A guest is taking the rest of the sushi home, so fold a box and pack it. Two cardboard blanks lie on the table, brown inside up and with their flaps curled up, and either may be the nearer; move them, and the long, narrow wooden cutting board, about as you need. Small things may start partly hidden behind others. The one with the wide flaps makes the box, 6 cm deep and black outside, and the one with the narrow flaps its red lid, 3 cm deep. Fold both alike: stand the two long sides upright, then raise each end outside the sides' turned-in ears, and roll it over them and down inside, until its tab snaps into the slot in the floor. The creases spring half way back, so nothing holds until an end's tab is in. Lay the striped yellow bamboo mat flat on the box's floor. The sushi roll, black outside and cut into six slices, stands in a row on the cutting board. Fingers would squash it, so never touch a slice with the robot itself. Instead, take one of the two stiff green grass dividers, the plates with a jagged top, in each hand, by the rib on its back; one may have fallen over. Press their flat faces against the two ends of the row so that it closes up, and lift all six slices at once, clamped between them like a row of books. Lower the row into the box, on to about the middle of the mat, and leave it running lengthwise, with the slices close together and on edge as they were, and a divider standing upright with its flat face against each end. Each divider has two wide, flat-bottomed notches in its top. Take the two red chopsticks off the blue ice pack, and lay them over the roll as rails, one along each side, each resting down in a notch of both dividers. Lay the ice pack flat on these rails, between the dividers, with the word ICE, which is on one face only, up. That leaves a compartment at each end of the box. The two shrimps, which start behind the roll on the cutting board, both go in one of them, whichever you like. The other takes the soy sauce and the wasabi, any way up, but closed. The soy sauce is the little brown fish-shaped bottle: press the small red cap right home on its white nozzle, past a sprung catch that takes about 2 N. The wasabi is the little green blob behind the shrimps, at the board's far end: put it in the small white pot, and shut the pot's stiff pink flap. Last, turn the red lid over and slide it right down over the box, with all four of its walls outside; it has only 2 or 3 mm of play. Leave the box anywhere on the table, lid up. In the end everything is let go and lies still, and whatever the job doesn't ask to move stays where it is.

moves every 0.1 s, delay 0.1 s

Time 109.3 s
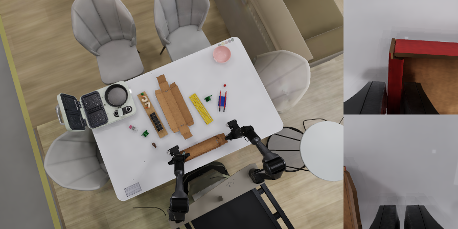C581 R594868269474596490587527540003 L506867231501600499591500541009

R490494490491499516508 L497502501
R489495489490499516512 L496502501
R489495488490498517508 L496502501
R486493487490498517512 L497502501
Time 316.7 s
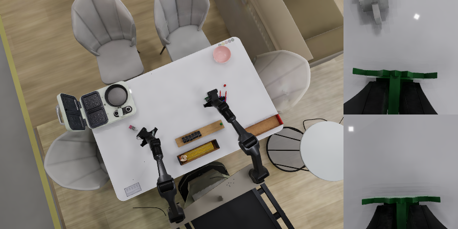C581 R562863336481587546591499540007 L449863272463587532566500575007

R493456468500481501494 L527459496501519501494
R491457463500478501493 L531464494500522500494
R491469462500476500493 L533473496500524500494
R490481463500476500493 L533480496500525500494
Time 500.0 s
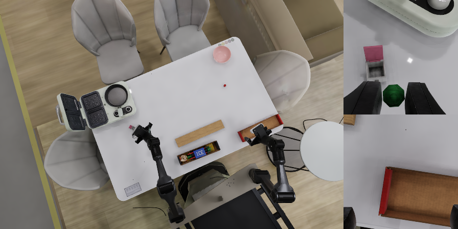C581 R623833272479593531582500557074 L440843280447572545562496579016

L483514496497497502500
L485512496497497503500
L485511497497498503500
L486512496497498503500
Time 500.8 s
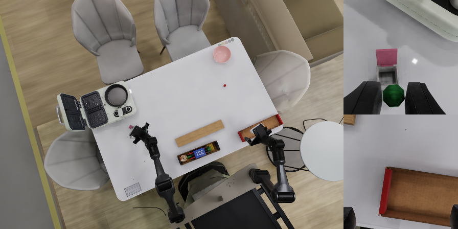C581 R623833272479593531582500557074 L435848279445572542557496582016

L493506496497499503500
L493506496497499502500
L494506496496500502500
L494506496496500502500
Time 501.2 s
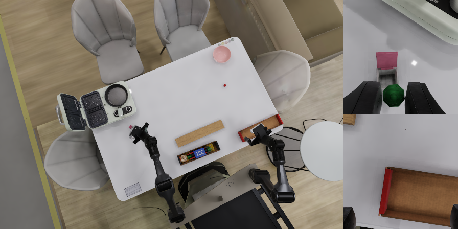C581 R623833272479593531582500557074 L434848280444572542557496582016

L494506496496500502500
L494507495496500502500
L494507495496500502500
L494508495496500502500
L494508495496500502500
L494508495496500502500
L494507495496500502500
L494508495496500502500
L494507495496500502500
L494507495496500502500
L494507495496500502500
L495506496496500502500
L495506496496500502500
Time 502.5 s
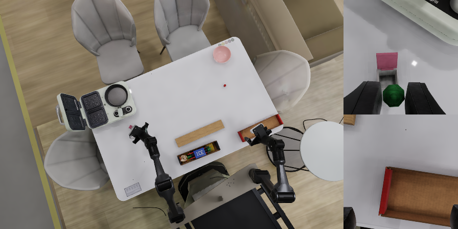C581 R623833272479593531582500557074 L434848280444572542557496582016

L496505496497500501500
L496503496
L496502496
L497502496
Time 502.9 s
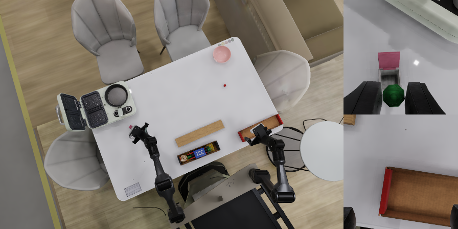C581 R623833272479593531582500557074 L433849279444572541557497582016

L497502497
L498502497
L498502497
L498502497
L498502497
L498502497
L499502498
L499502498
L499502498
hold
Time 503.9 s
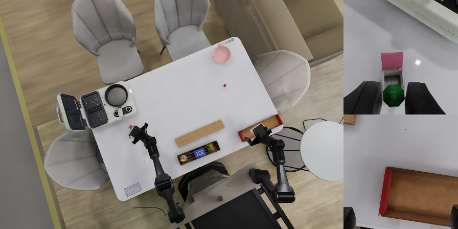C581 R623833272479593531582500557074 L433849279444572541557498582016

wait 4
L495509503499495500500
L491517507500491500500
L493514506500492500500
L494512507501491500500
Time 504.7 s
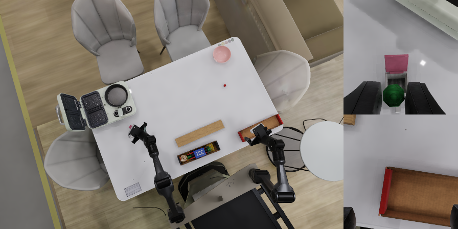C581 R623833272479593531582500557074 L430853279442572537553500585016

L494508508502492500500
L493507508502491500500
L497503506502494500500
L499503504501496500500
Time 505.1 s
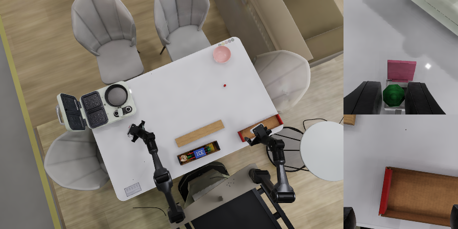C581 R623833272479593531582500557074 L427858281439572532546500589016

L501501504
L501501504
L501500504502498501500
L501500504
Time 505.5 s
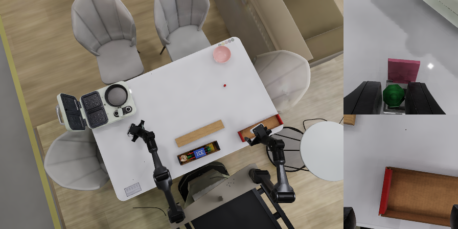C581 R623833272479593531582500557074 L426861281438573529543500590016

L501500504
L502500503
L503500503
L503500503
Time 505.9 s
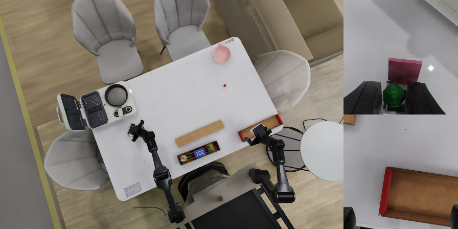C581 R623833272479593531582500557074 L426862282437572529542500591016

L503500503
L503500503
L503500503
L503500503
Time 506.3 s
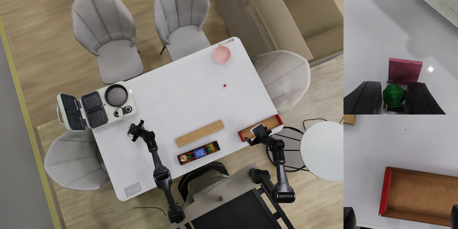C581 R623833272479593531582500557074 L426862282437572529541500591016

L503500503
L503500503
L503500503
L503500503
L503500502
L502500502
hold
L500498499
hold
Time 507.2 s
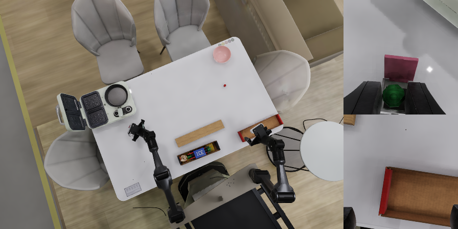C581 R623833272479593531582500557075 L426863283437572530542499591016

hold
hold
hold
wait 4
L499499499500500499514
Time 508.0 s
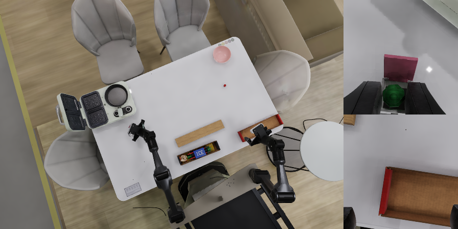C581 R623833272479593531582500557074 L426863283437572530542499591016

L499499500500500500509
hold
hold
hold
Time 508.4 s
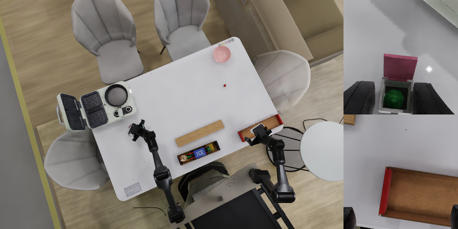C581 R623833272479593531582500557074 L426863282437572530542499591025

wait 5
L505497498
L510495495
L515498492500500499495
L518501494501500500495
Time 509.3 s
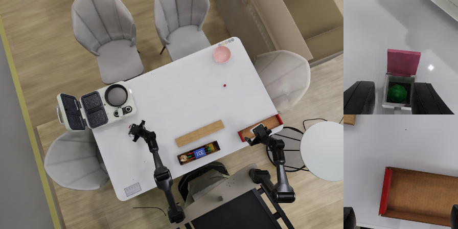C581 R623833272479593531582500557075 L427863281437572529542500591025

L514501497
L509503499
L505505499
L501506500
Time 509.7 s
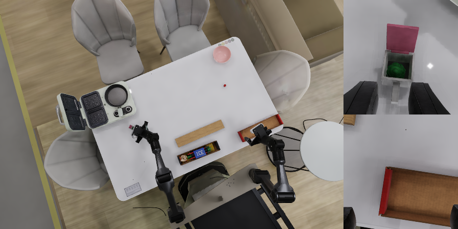C581 R623833272479593531582500557075 L432864280437572529542499591021

L499507501
L499507501
L498509501
L497511501
